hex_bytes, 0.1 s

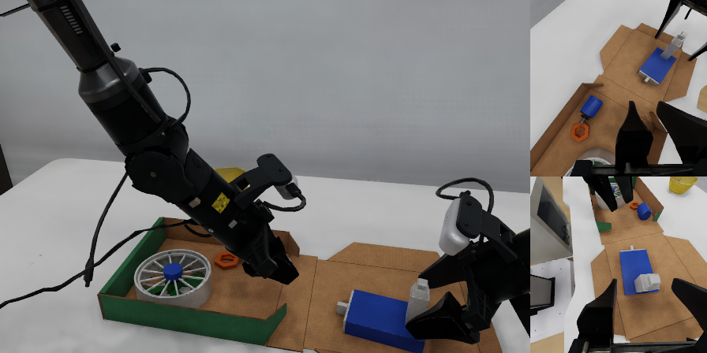R 196 375 403, -63 72 29, 44 2 90, 89. L 23 350 447, 61 77 18, 31 -3 -95, 40. Camera 435, 0 45 89, 100 0 0

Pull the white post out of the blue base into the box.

7C78038368297FE7E81A088184C8A76F88E98AB9A5
